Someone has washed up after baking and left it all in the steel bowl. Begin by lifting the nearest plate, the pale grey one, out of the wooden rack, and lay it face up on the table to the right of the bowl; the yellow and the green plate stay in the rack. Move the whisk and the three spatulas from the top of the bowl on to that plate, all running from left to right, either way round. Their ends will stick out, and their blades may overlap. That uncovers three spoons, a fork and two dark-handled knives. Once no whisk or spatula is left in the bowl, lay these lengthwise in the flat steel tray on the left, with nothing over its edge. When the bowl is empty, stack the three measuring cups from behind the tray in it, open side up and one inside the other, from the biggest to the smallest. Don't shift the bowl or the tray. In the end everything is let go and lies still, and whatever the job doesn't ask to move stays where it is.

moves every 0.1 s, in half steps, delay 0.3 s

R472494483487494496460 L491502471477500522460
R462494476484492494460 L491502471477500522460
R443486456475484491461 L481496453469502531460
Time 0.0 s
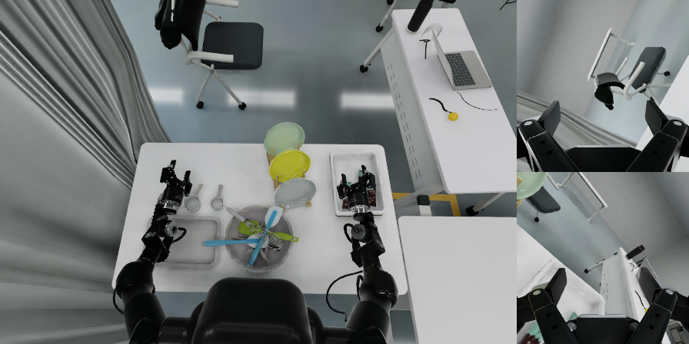C565 R589764380502508600565424505088e584729263 L421768386514504599458410510088e407729270

R422492449464478486481 L476510437454502545473
R405482447461472484492 L472500429447506552485
R404486454461468486500 L473500432447512552494
R399486463463464488500 L474496436450514549500
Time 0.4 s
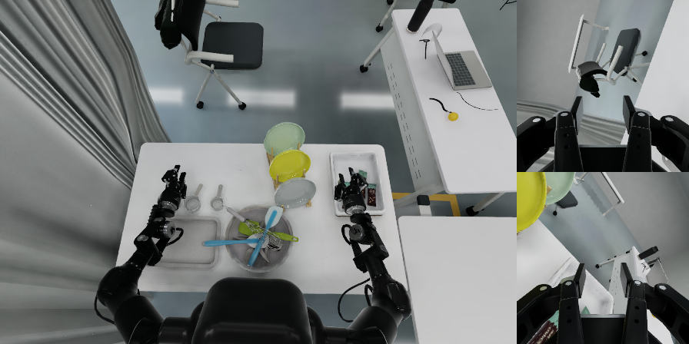C565 R578763374495524597560423522043e591727256 L420771379511528595476408530041e397723266

R397490477464462489500 L473500438450516546500
R393492487464458492500 L477500439447518544500
R438488497481476497500 L476504440445522542500
R481486507499494499500 L480504444445524540500
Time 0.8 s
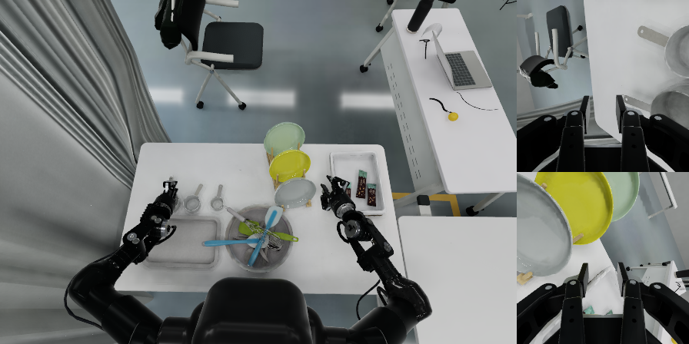C565 R557763364477552582544430557038e598719256 L415775363501566575511426566030e389707267

L487498472470514521500
L500482508497504506500
L500492508
hold
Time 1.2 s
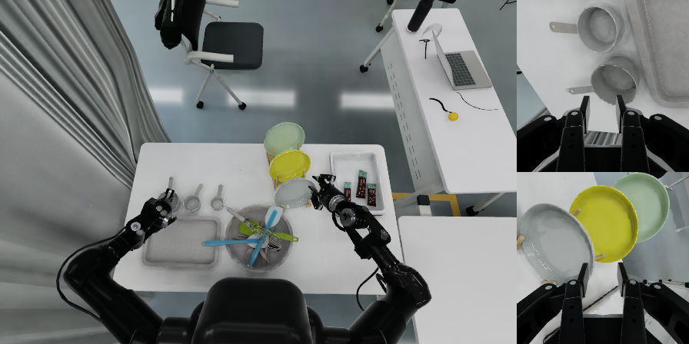C565 R547762363468562571533437570038e597715264 L410779349488589544538463585030e390696274

hold
hold
hold
R494524513
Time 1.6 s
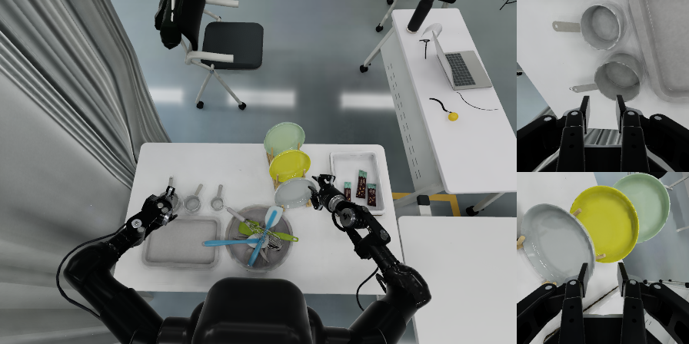C565 R547762363467562571533437570038e597715264 L410777350487589544540464584030e391694276

R487548526
R483558531
R482554532
R484538526
R486526522
R488520522
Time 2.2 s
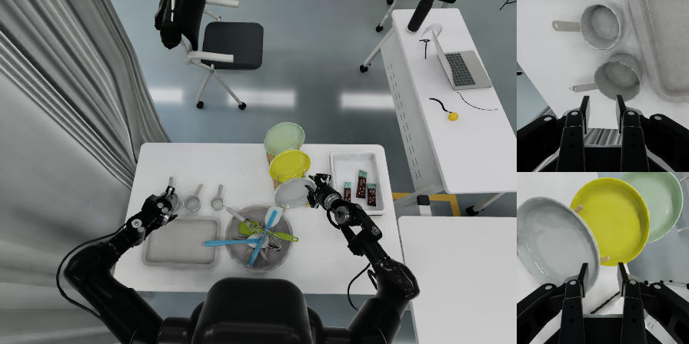C565 R545771368468562571533436570038e592718268 L410777350487589544540464584030e391694276

R488520522
R492512515500500500462
R497504506500500500462
R501500501500500500474
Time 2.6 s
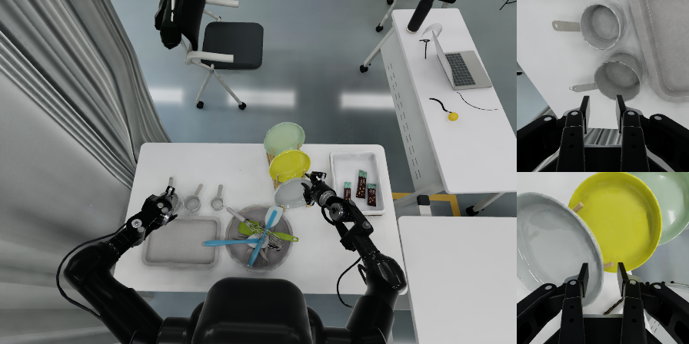C565 R542777373468562571533437570038e586720272 L410777350487589544540464584030e391694276

R503500500500500500494
hold
hold
hold
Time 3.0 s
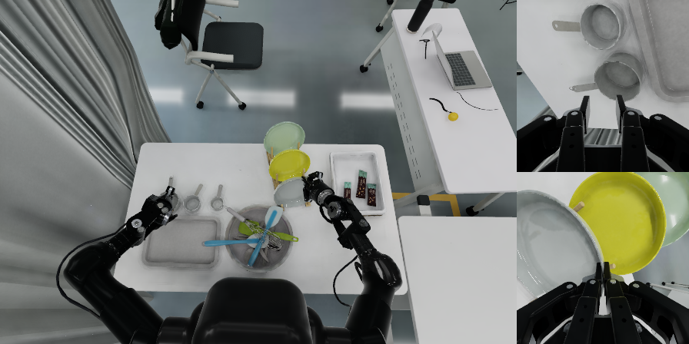C565 R542778374467562571532437570005e584720273 L410777350487589544540464584030e391694276

R501480501504500501496
R500460503509500502496
R500434508506500503496
R502422510504500501496
R500404518
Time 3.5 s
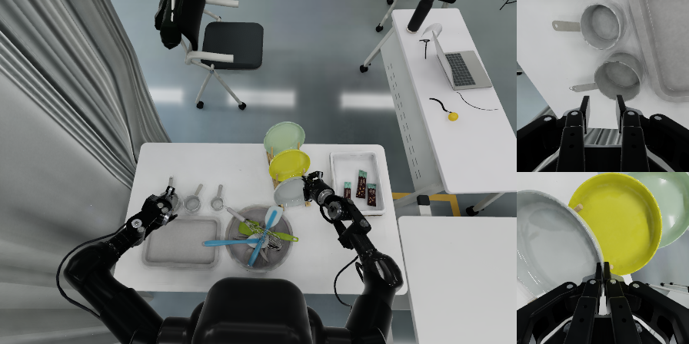C565 R541775374467561572532435569005e585720273 L410777350487589544540464584030e391694276

R500400518
R499434513
R502472507
hold
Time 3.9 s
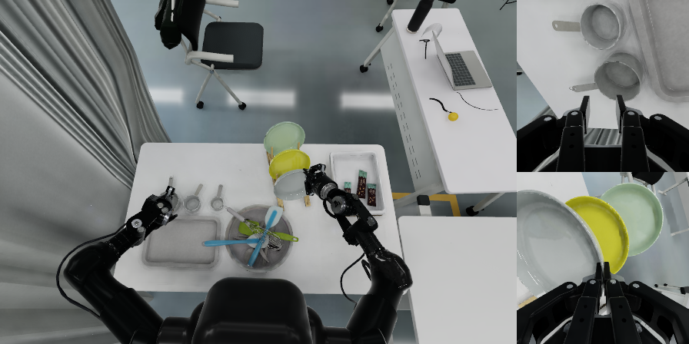C565 R541760376466559573533434568005e588716273 L410777350487589544540464584030e391694276

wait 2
R531516463484516515496
R559532426468528530496
R578546408461534535496
R580546408462534533496
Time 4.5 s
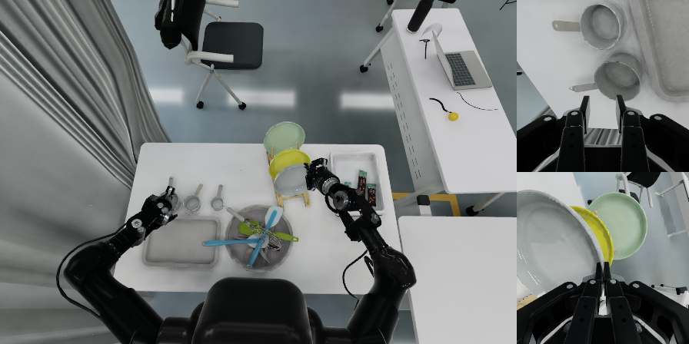C565 R542754376466559574536436568005e590713273 L410777350487589544540464584030e391694276

R575546406461536532496e548492432
R575548406461538532496e543484434
R573548407462538527496
R572550406460540526496
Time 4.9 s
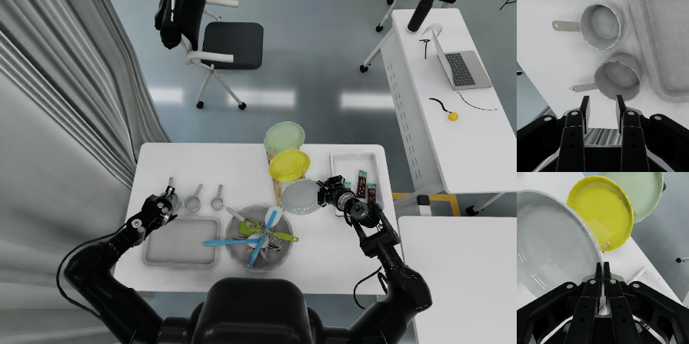C565 R555762359466569564565467569005e599715260 L410777350487589544540464584030e391694276

R562550405460542526496
R559550405462542525496e530464449
R557552404461542522496
R562552405461544519496
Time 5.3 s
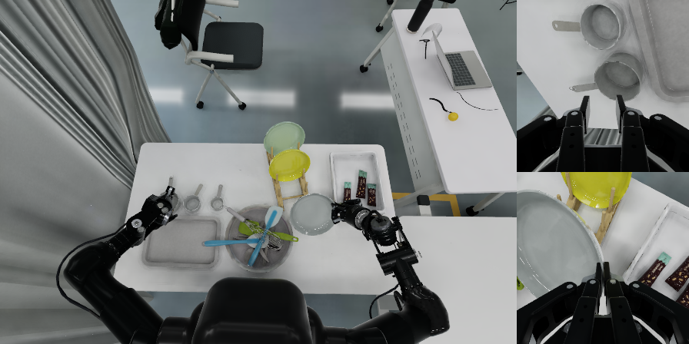C565 R568771341467578553586502552005e606713248 L410777350487589544540464584030e391694276

R553552405458544519496
R550554403460544518496e517458475
R552552407461546513496
R549554404460548512496
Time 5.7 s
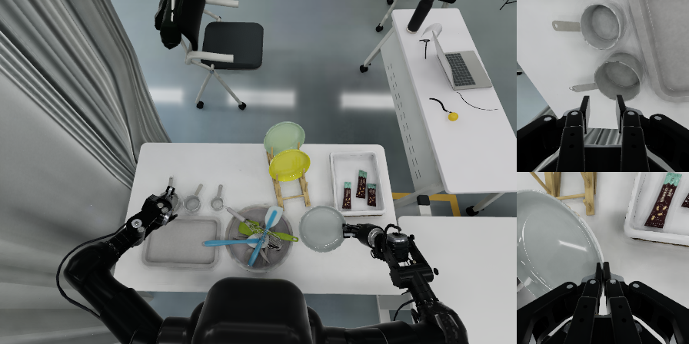C565 R579781323466585541594529518005e610706239 L410777350487589544540464584030e391694276

R539558406461548513496
R539560406461546513496
R526566432474532508496e499506504
R517568464485516502496
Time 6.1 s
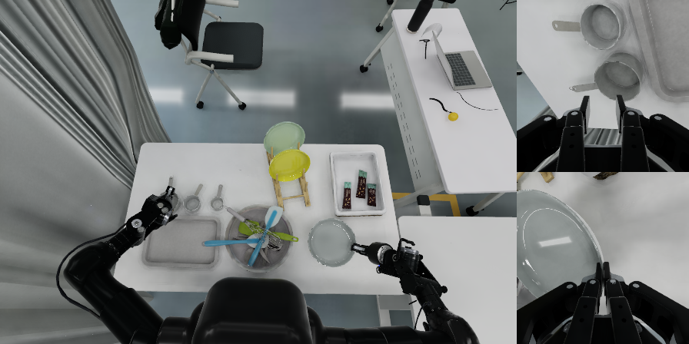C565 R588791305467590528589539477005e612702234 L410777350487589544540464584030e391694276

R501558493494506503496
R494550500
R492538500e494514524
R493530499e497504527
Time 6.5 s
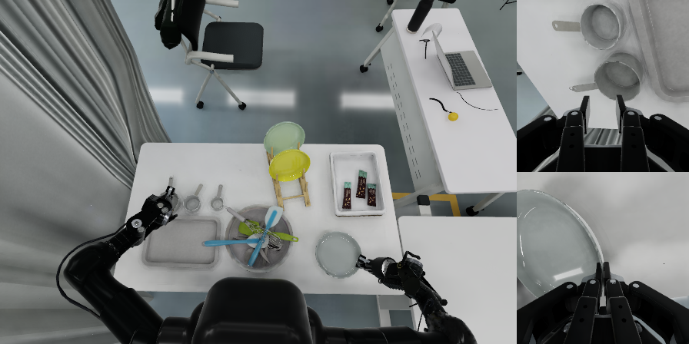C565 R594804293468593519581537454005e612703234 L410777350487589544540464584030e391694276

R500512506501500499518
R500504506501500499518
R496502502501500501514
R494502500
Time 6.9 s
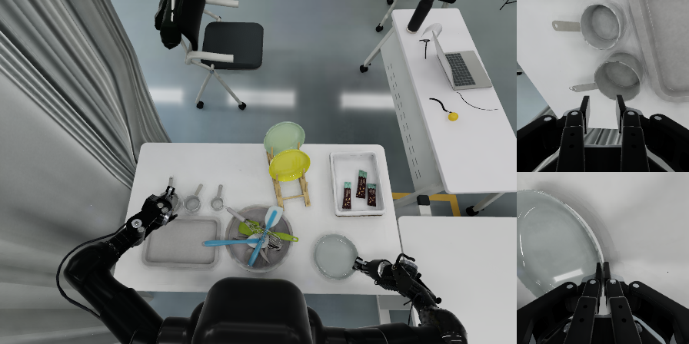C565 R593812292467593518580537453006e610707238 L410777350487589544540464584030e391694276

hold
R498502496
hold
hold
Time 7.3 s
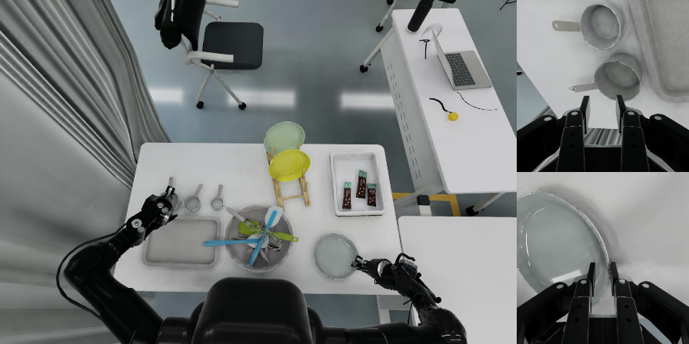C565 R593812293467592520580538453021e610707238 L410777350487589544540464584030e391694276

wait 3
R510470495
R521440489
R492428503504488496534
R451432518510476492534
